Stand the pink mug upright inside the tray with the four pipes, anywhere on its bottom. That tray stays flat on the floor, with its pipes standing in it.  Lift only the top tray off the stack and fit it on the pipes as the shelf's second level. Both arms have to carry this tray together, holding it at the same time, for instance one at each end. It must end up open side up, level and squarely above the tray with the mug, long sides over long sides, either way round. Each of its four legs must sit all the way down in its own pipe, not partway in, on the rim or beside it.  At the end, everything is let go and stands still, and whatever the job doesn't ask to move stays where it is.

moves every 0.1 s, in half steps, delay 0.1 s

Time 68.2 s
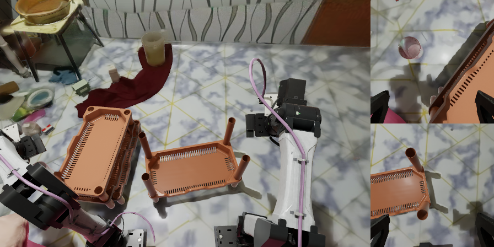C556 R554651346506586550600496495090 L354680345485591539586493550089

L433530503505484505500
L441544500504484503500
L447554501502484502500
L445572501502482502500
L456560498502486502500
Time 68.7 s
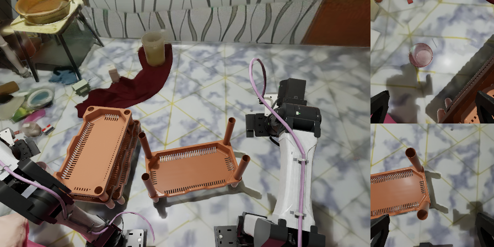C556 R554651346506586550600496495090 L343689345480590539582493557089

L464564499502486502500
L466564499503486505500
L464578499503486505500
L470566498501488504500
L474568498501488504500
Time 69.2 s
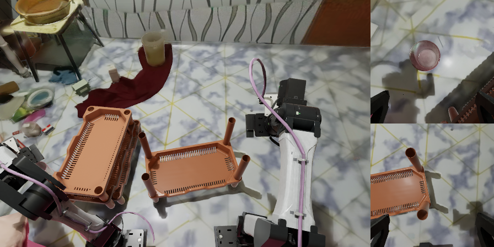C556 R554651346506586550600496495090 L339703345478590537578493562089

L476566501503490506500
L478574501503490506500
L482566500501490504500
L482556502503490505500
L481542503505492505500
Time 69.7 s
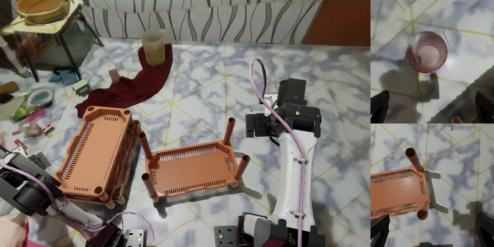C556 R554651346506586550600496495090 L338717344477590536575493565089

L483540504503492505500
L486540500502494502500
L488536498502494502500
L490530499502494502500
L492526497502494502500
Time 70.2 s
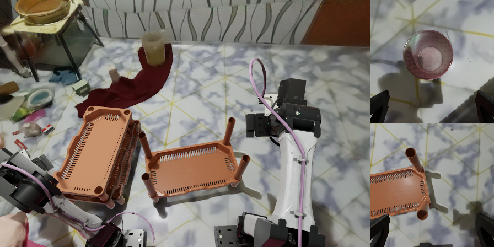C556 R554651346506586550600496495090 L337724345475589537574493567089

L492526497
L492526497
L494528497
L495522495
L497518495
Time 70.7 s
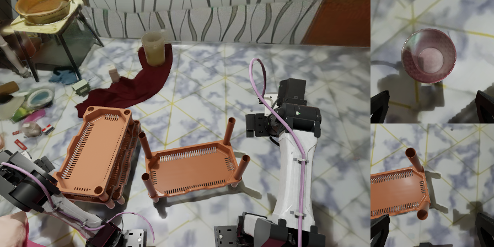C556 R554651346506586550600496495090 L336727345473589538574494567089

L497512495
L497512495
L497512494
L499512494
L499512494
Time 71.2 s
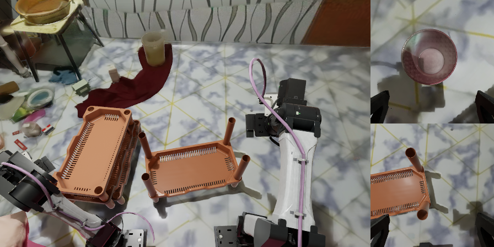C556 R554651346506586550600496495090 L336727345473588538574494567089

L499508496
L498502498
L498500498
hold
hold
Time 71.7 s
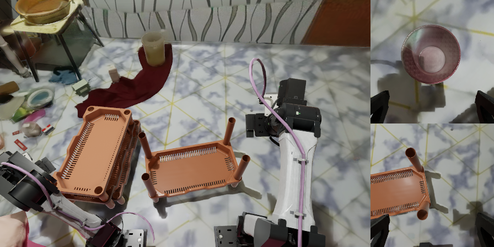C556 R554651346506586550600496495090 L336729344473589537573494569089

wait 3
L494520503
L487540506
L480558511
L473558519
L471530520
L461510531505500509500
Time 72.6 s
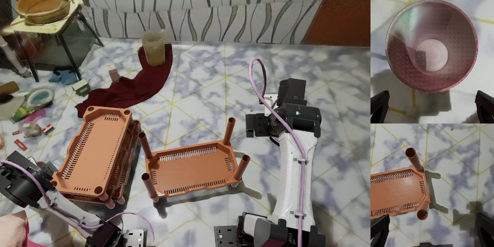C556 R554651346506586550600496495090 L336740344476591535572493569089

L461500535505500509500
L463506535503500506500
L474510527
L481510522
L483506522
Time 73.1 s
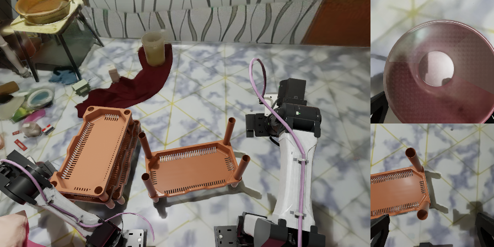C556 R554651346506586550600496495090 L331744347474590535572494570089

L482502526
L482502526
L484502526
L486504526
L489502523
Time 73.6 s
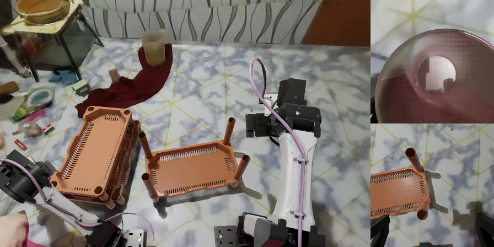C556 R554651346506586550600496495090 L328746349474590535571494570089

L491498519
L494496517
L496494516
L496494516
L496494516
L496494514
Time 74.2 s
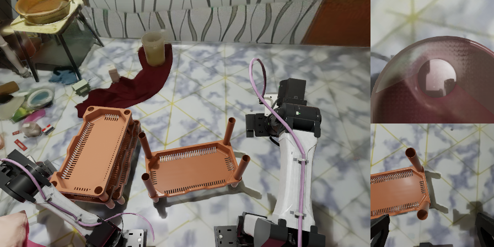C556 R554651346506586550600496495090 L327747350473590535571494570089

L499496508
hold
hold
hold
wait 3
L502502498500500500471
